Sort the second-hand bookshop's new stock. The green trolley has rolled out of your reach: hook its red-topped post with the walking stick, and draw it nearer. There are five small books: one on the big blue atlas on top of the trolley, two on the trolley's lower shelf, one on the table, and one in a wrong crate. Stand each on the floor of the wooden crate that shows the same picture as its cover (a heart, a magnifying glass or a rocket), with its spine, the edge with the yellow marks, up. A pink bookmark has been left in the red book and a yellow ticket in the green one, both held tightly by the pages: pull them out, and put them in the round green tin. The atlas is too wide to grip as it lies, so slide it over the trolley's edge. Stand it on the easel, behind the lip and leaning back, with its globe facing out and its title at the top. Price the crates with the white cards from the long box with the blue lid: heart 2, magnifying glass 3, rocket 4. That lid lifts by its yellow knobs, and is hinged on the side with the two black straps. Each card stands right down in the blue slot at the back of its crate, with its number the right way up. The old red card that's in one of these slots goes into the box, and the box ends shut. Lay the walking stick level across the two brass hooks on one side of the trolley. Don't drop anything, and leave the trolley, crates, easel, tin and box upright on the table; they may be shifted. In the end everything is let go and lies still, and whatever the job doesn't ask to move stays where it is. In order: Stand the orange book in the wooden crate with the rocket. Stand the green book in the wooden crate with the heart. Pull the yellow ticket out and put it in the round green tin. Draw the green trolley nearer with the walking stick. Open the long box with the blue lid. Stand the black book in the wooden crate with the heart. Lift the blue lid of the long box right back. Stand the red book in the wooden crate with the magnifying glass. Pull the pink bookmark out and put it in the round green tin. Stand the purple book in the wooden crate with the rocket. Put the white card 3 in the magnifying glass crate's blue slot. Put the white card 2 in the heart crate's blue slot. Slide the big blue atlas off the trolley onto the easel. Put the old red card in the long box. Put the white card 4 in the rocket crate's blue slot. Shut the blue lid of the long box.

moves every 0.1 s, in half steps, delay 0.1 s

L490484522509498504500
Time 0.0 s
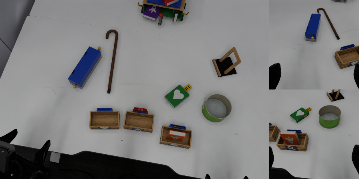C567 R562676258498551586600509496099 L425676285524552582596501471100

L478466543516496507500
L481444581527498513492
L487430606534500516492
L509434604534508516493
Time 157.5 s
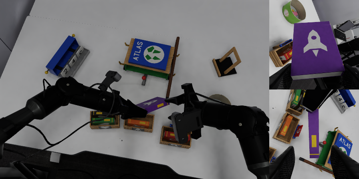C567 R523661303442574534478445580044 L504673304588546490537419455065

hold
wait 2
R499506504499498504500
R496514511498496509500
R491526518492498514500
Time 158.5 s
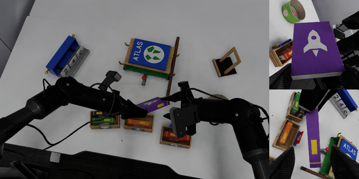C567 R521666305435570529480448583044 L504673304588546490537419455065

R488518510
R487518508498500502500
R491512506
R491510504
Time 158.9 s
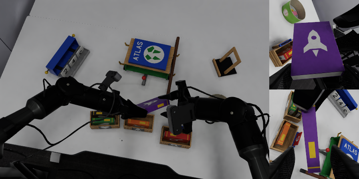C567 R519669308435570530483448584044 L505673304588546490537419455065

R491510504
R489512504
R489512504
R492508501
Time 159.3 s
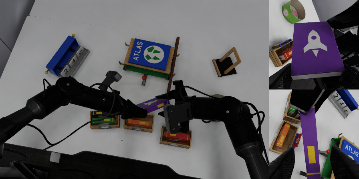C567 R517671308435570530483448584044 L505673304588546490537419455065

R496504501
hold
hold
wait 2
R500502500500500502460
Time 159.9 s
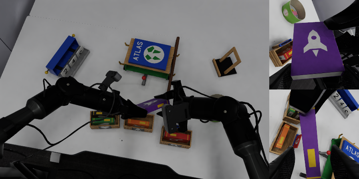C567 R517672309435570530483449584044 L505673304588546490537419455065

R500502500500500502460
R500500500500500502472
R500498500500502502483
R502498502500500502484
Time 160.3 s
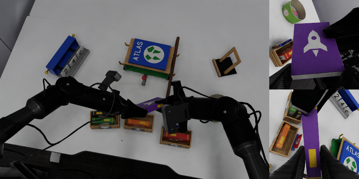C567 R517672309435570529483448584017 L504673304588546490537419455065

R500498502500500502484
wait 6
L500500500500500500520
L500500500500500500520
L500500500500500500516
hold
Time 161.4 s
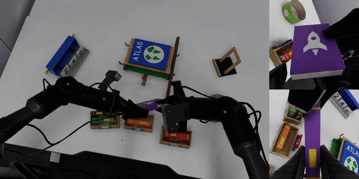C567 R516672309435570529484449585017 L504673304588546490537419455083

hold
hold
hold
hold
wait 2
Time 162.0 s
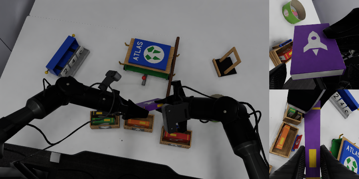C567 R516672309435570530484449585017 L504673304588546490537419455084

hold
L482492501
L462482505
L444472504
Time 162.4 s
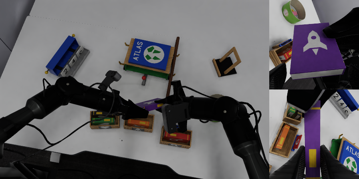C567 R516672309435570530484449584017 L504673304589545490537419455084

L431466503
R502496498498502498490 L445484510501500506500
R504490497496506499490 L463502519502498510500
R514472489495514497490 L473524542505496515494
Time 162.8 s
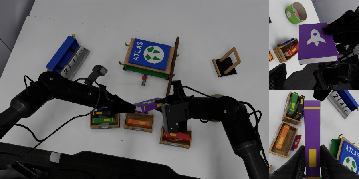C567 R516671309435570530484449584017 L495668307588546491538419455084

R522454477493520495490 L477536561508492519494
R518460478495516497490 L483532548505494515500
R520454474497518496490 L482536554505492517500
R523448469497520496490 L478540565506490519500
